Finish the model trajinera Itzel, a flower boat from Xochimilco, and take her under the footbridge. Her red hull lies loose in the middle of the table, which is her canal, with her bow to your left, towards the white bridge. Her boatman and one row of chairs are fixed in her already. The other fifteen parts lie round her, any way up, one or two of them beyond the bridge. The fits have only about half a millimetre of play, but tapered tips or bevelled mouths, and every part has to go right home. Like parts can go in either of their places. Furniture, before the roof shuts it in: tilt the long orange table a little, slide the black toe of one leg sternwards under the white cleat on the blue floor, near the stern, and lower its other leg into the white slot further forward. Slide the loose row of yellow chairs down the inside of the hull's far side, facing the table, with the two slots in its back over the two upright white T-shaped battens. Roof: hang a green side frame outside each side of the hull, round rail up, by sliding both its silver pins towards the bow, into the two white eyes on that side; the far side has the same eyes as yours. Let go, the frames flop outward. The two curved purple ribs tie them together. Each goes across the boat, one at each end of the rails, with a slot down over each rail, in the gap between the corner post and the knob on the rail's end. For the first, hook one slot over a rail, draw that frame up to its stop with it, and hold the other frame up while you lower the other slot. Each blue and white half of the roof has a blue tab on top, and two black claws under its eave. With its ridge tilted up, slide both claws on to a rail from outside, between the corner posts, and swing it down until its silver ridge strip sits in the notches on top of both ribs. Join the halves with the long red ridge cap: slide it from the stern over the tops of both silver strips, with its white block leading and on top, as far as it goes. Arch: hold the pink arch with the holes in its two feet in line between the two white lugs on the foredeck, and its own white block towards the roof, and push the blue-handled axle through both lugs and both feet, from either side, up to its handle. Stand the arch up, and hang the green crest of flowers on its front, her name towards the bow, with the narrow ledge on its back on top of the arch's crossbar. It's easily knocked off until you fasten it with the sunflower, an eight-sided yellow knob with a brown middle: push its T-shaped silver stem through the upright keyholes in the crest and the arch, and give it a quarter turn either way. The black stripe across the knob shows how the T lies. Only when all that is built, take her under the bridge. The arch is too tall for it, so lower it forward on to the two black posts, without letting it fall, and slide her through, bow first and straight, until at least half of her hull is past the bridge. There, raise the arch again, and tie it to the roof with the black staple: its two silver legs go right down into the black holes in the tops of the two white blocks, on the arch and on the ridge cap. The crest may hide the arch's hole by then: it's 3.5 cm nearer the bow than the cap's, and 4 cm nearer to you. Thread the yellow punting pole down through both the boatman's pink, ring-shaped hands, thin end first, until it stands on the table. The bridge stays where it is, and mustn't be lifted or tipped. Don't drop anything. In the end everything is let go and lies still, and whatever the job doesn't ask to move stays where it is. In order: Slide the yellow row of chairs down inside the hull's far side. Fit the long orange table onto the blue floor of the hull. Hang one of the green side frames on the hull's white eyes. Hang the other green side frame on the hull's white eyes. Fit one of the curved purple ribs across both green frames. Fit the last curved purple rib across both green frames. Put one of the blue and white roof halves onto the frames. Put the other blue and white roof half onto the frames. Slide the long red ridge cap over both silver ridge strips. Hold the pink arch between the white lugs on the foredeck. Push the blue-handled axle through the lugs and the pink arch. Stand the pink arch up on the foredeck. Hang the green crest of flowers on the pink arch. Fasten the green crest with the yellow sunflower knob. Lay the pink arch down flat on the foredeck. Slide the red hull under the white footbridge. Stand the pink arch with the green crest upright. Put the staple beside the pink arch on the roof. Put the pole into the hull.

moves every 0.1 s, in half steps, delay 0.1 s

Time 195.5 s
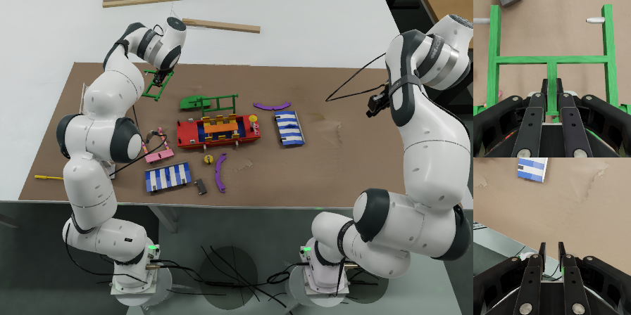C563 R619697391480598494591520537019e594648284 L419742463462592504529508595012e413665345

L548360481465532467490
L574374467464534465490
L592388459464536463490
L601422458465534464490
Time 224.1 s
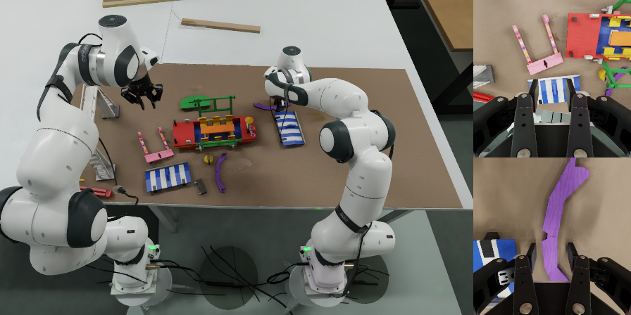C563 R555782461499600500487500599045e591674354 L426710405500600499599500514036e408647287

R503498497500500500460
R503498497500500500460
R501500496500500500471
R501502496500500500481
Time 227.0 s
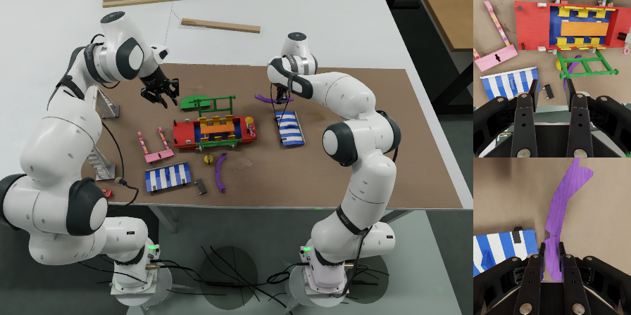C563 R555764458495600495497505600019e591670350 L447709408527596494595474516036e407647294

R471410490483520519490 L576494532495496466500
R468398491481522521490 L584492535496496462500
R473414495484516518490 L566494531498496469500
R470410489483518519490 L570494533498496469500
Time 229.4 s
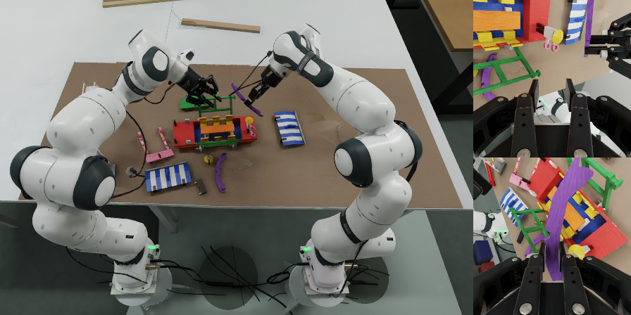C563 R514727422442576471544559568019e592656330 L487716415567574488574437523036e409648310

R445478451490520515490
R445476454492520515490
R443476455492518515490 L499498499
R454478465495514512490 L499498499
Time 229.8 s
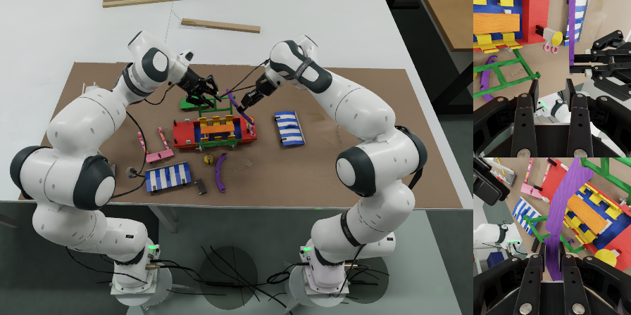C563 R507727414435571472547566559019e591653323 L487716416567573489573436522036e409648310

R459476471495512512490 L499498499
R460476478496512510490 L499498499
R462474482496512510490 L499498499
R464474484499510510490 L499498499
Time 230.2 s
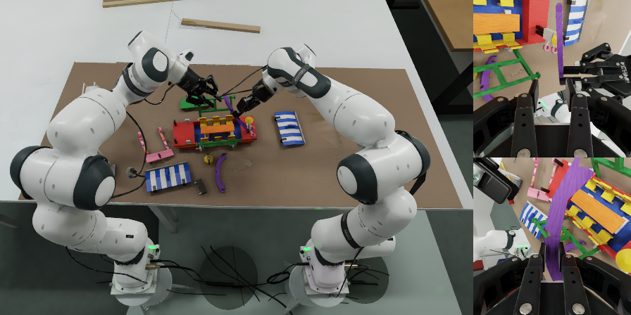C563 R503727409431568474548569554019e590651319 L487716416567573489573436522036e409648310

R467474489499508510490 L499498499
R468474491501506508490
R468474491501506508490
R468474491499506510490
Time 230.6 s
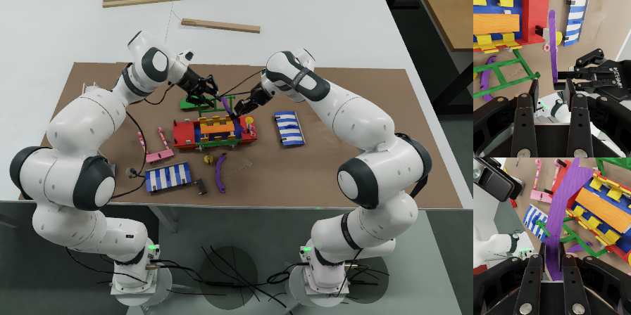C563 R500727407429566475548571551019e590651316 L487716416567573489573436522036e409648309

R467472492498506509490
R471472496499504507490
R476472500502504507490
R476472503502502507490
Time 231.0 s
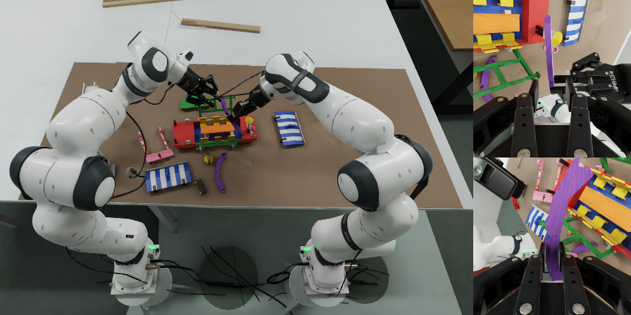C563 R499727405428565475549572549019e589650315 L487716416567573489573436522036e408648309

R479472503502502507490
R478472504502502507490
R479472506502502507490
R482476505
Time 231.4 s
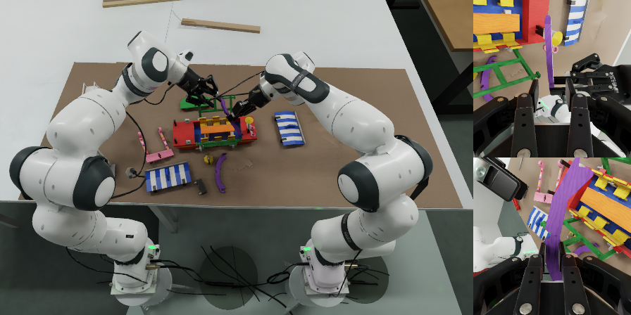C563 R498727405427564476548573549019e589650314 L487716416567573489574436522036e408648309

R488482505
R493488505
R496494504
R498498506
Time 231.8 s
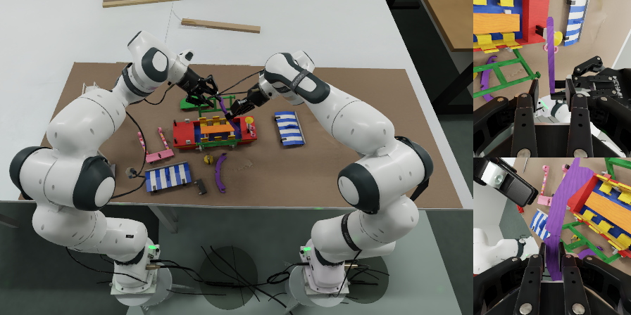C563 R496724405426563477547573549019e589650313 L487716416567573489574436522036e408648309

R499500504
hold
hold
R499504501
R499504501
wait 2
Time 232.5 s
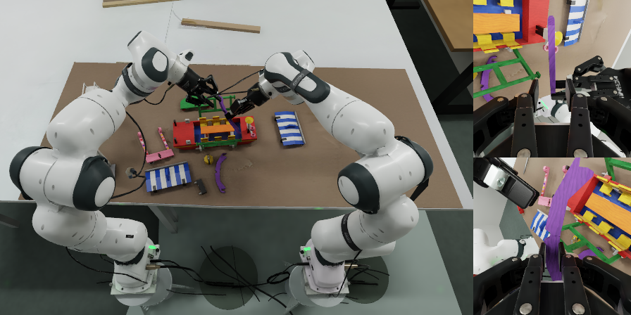C563 R496724405426563477547573549019e589650313 L487716416567573489574436522036e408648309

hold
hold
hold
L510508495499498501500
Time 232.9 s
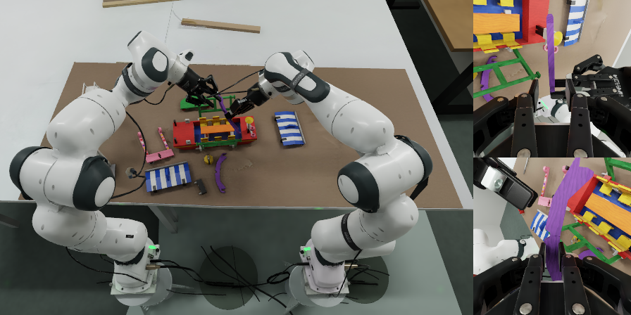C563 R496724406426563477547573549019e589650314 L487716416567573489574436522036e409648309

L519518493499496501500
L525524493
L529526494
L527518497
L524516500
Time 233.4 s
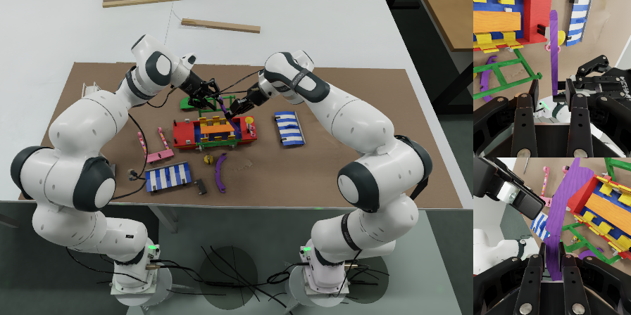C563 R496724405426563477547573549019e589650314 L489719414566574489574437522036e409648309

L524512503
L524514503
L526512504
L526512504
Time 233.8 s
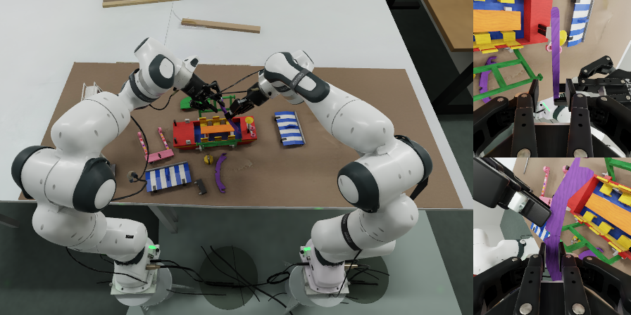C563 R496724405426563477547573549019e589650314 L490721414566574489575437522036e409648309

L526512507
L523510507
L520508507
L519506509
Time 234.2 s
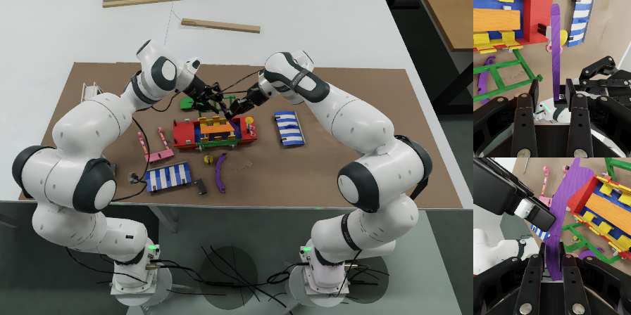C563 R496724405426563477547573549019e589650314 L492723413566575490575437522036e409648309

L518504510
L518504510
L518504510
L516504509
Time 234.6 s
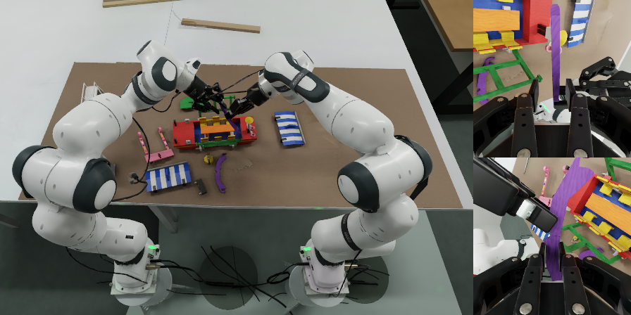C563 R496724405426563477547573549019e589650314 L492723413566574490574437523036e410648309

L512502508
L506498505
L503494505
L502494504
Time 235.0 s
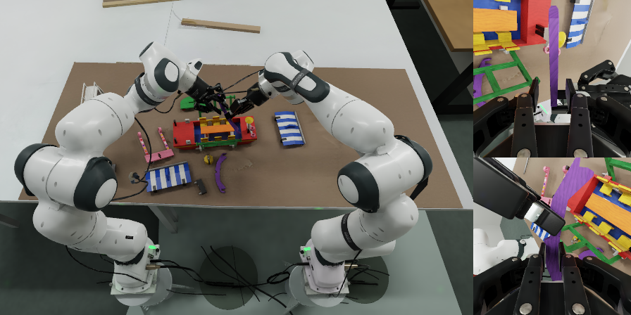C563 R496724405426563477547573549019e589650314 L494724414567574490574437524036e410649310

L500494503
hold
hold
hold
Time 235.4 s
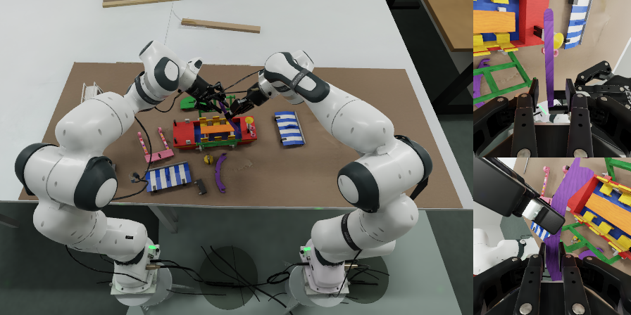C563 R496724405426563477547573549019e589650314 L494723415567574490573436524036e410649311

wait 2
L499500499500500500464
L499500499500500500464
L499500499500500500464
L499500499500500500479
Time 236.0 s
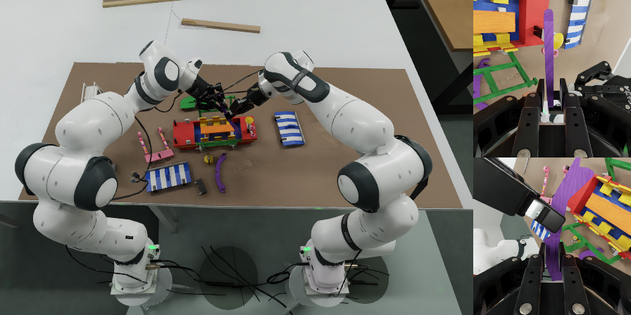C563 R496724406426563477547573549019e589650314 L494723415567574490573436524015e410649311

L500500497500500500492
L500500497500500500492
L500500497500500500492
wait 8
R501500499500500500514
R500500500500500500514
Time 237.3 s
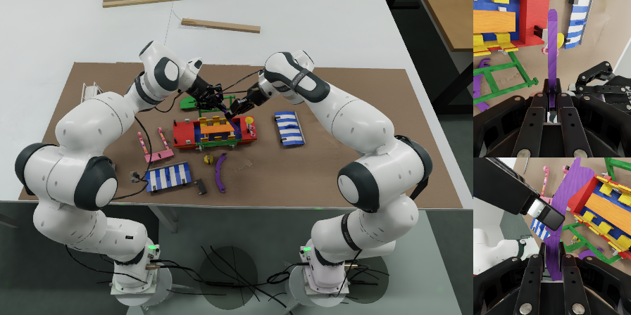C563 R496724405426563477547573549019e589650314 L494723414567574490573437524008e410649311

R500500500500500500514
R501500501501500499508
R502500504
R503500505
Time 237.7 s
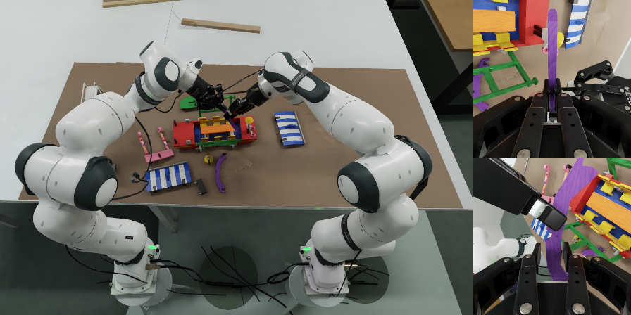C563 R496724405426563476547573549033e589650314 L494723414567574490573437524008e410649311

R502498504
R502498504
R502498504
R502498504
R502500504
R513490509
R526480513
R539468516
R548460516
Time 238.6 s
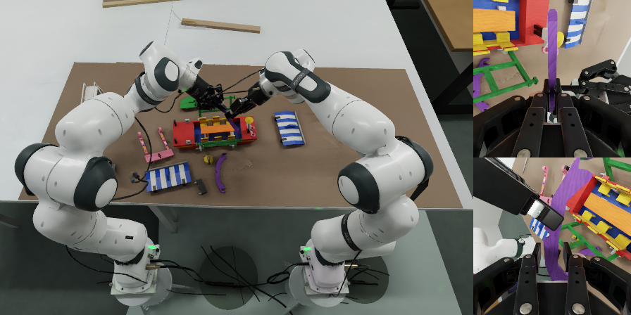C563 R498723406427564477548572550033e589650313 L494723414567574490573436524008e410649310

R567462511498498496500
R581468508501496490500
R580476504502496489500
R584482502503496487500 L487500499498504509492
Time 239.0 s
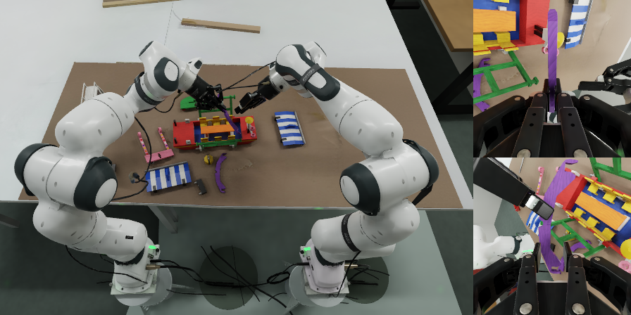C563 R508719409429567478550570551033e591649311 L494723414567574490573437524008e410649310

R586486499503496484500 L473502497497506519492
R593488497505494483500 L461502495496508526492
R568490496502496489500 L467498498496508523492
R569490497502494489500 L463496499496508526492
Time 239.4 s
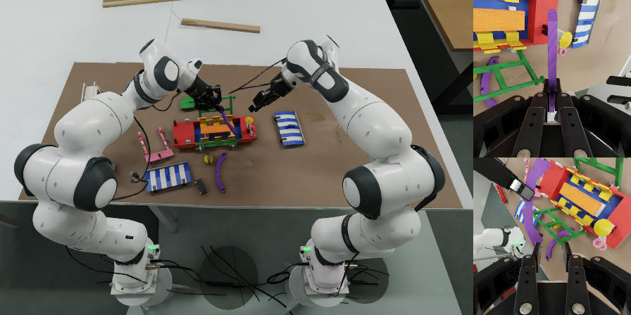C563 R521717409435574480556563554033e592649308 L491724413562577489577441524008e410649310

R575492497503494487500 L459498498495510530492
R588492500505492486500 L453500499494512534492
R565490499504492490500 L465500504496510526492
R568488499505492491500 L464500508495508527492
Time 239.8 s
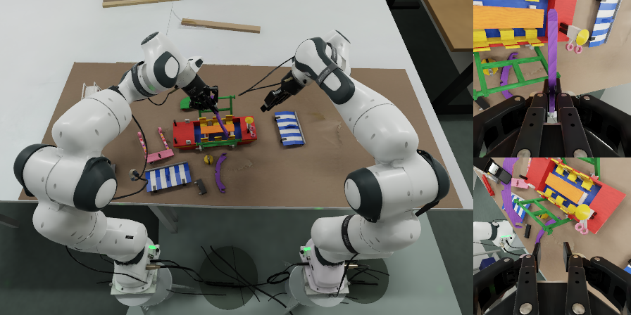C563 R532717410442579482560557555033e592648305 L486724412552584485585452522008e410649310

R574490498505490488500 L461504508495510530492
R589492499508490485500 L455506508494510534492
R568490499505490491500 L468506512495508527492
R568490499504490490500 L468506512493510529492
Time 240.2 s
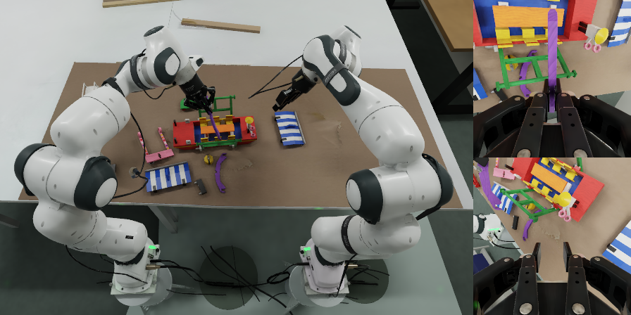C563 R544716410448584483564551558033e593648303 L480723410540590483591464520008e410649311

R574490498505490488500 L462508509492512533492
R572492500505490488500 L462506509494512534492
R572492500505490488500 L458506511494512540492
R566492497504490490500 L455506511493512542492
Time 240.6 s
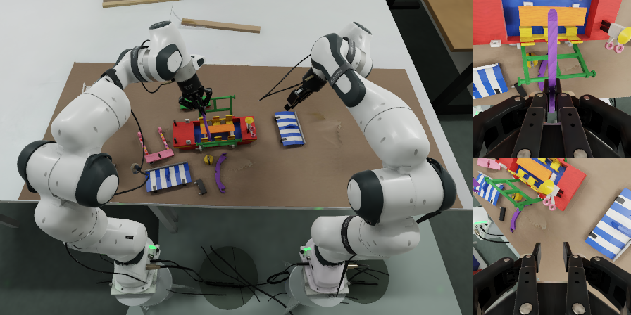C563 R555716411455588485567544560033e594648302 L473724409526594479596477517008e410649313

R549492498504490493500 L462506512494510537492
R528494495501492499500 L474516517495508527492
R512494495500492500500 L483526519496506520492
R504496496499492501500 L486530519495506517492
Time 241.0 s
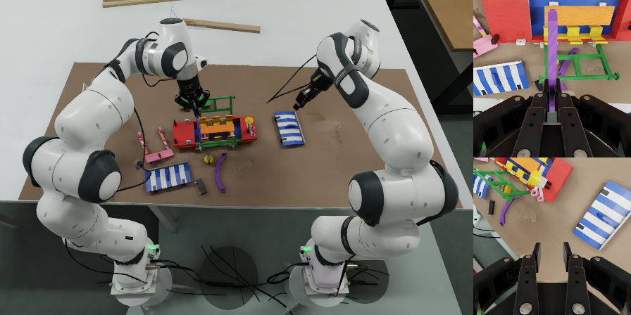C563 R562715411460591487569539562033e594648301 L467725409511596476599492514008e411650316

R501498496499492501500 L487530518497506516492
R501498496497492503500 L491520516498506514492
R501496496497492503500 L497518516499504510492
R501496499500494503500 L500516516501504508492
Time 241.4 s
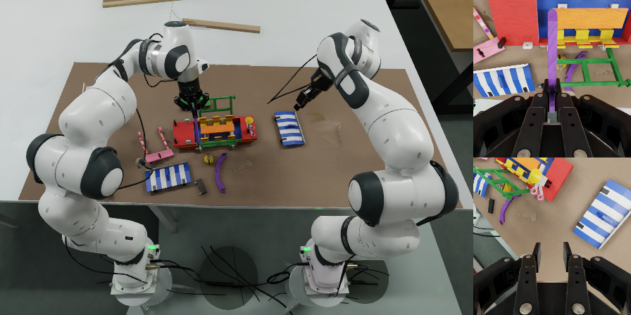C563 R562715411460591486568539562033e594648301 L466729409507596474599496512008e411651318

R500498503 L500520516501502508492
R497500503 L500524516501502508492
R496502502 L501522517501502508492
R495502503 L501518517502504507492
